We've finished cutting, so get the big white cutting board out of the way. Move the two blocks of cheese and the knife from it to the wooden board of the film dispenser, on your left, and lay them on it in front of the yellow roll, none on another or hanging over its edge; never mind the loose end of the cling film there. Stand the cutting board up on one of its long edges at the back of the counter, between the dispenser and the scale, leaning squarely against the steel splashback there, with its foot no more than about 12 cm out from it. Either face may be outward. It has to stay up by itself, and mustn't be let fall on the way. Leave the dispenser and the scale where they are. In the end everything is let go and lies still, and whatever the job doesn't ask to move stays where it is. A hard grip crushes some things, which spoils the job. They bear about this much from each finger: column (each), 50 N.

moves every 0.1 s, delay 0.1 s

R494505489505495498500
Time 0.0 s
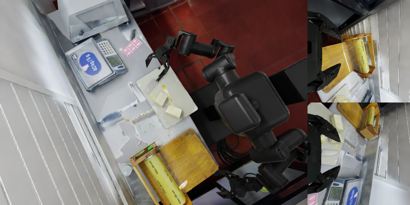C581 R496799344450560437421499562095e608776370 L589802175422560483477497597095e698759245

R489510479510490496500
R483513464516483494500
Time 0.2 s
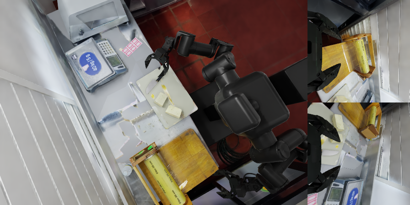C581 R494802340456566439418498557095e602774374 L589802175422560483477497597095e698759245

R480516456520478493500
R481516452520473494500
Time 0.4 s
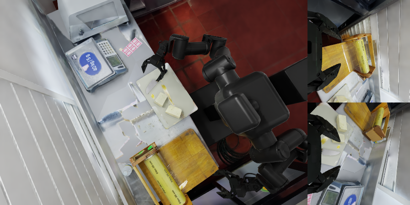C581 R490806332468576443411496545095e590770382 L589802175422560483477497597095e698759245

R483518455519473493500
R488519459516472494500
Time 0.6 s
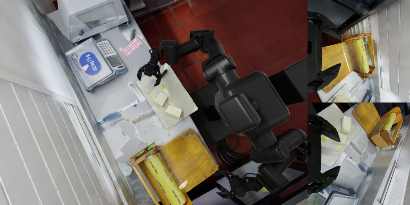C581 R487810322483585449404497526095e573765387 L589802175422560483477497597095e698759245

R492517461514470495500
R499517466511470494500e433465495
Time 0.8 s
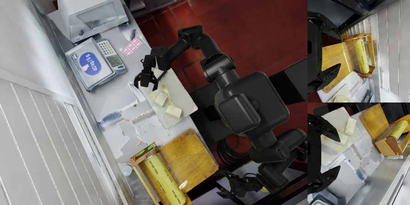C581 R487815314497589455400500505095e557758388 L589802175422560483477497597095e698759245

R502514470508469495500e444473487
R509513478503469495500
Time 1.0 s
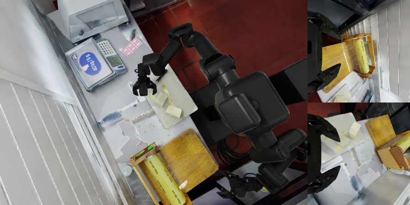C581 R489818308508591460401503487095e548754387 L589802175422560483477497597095e698759245

R516512480498470495500
R524512486494471495500
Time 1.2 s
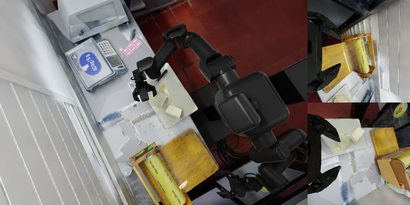C581 R493821303524590465409508459095e541753383 L589802175422560483477497597095e698759245

R531512488491472494500
R536515491490473492500
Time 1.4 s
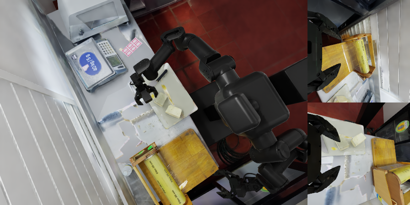C581 R500823301535587466421508440095e540755381 L589802175422560483477497597095e698759245

R539517491489473492500
R543521489488473492500
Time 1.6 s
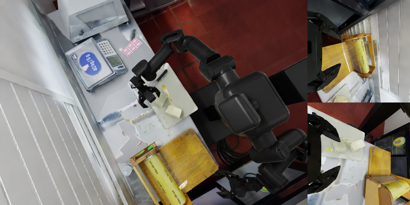C581 R508827300547582468436507424095e540758378 L589802175422560483477497597095e698759245

R546524487489473492500
R543527485492480494500e495515480
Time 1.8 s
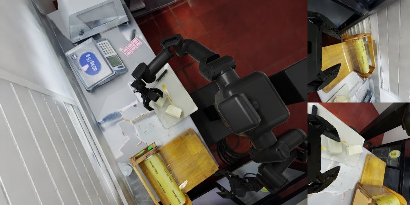C581 R518831298558576472453504412095e539763373 L589802175422560483477497597095e698759245

R538527485494486496500e495509485
R527522492497492497500
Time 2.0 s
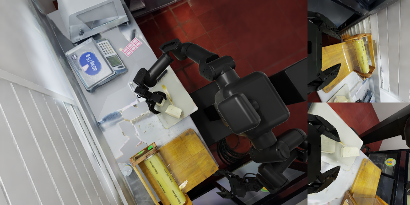C581 R526837295563574475463501407095e539766370 L589802175422560483477497597095e698759245

R519518493499497498500
R509509496
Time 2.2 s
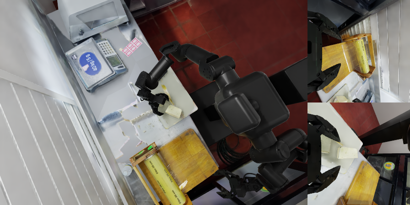C581 R529841294564573476465500406095e539767369 L589802175422560483477497597095e698759245

R504503499e498497501
Re497496502
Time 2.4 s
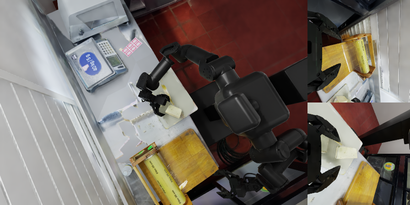C581 R531841293565572476465500406095e539767368 L589802175422560483477497597095e698759245

R499500502
hold
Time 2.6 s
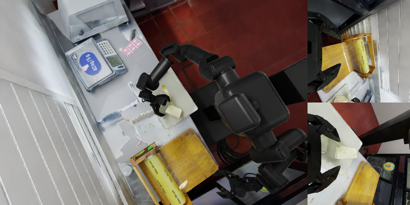C581 R531841293565572476465500406095e539767368 L589802175422560483477497597095e698759245

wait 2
R508506500500503501500
R517511500499506501500
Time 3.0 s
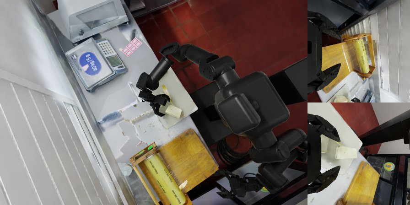C581 R531842292564573474463499407095e540766370 L589802175422560483477497597095e698759245

R523516500500503499500
R521519498
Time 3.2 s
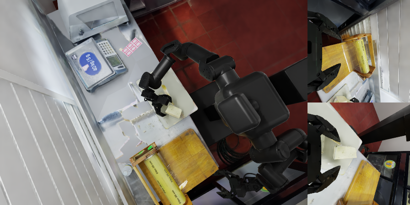C581 R535845293563573473460499408095e542767371 L589802175422560483477497597095e698759245

R518517493
R516516494
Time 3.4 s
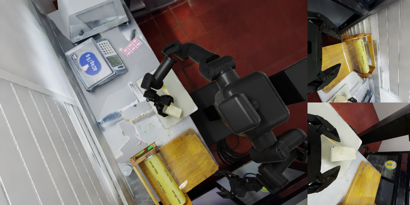C581 R539849292563573472461499408095e543768371 L589802175422560483477497597095e698759245

R509509496
R504503498
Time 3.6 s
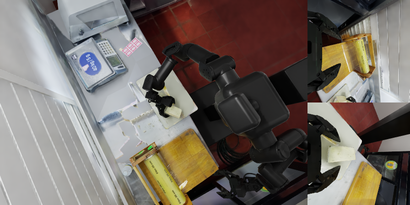C581 R541851291563572473461500408095e544769370 L589802175422560483477497597095e698759245

hold
hold
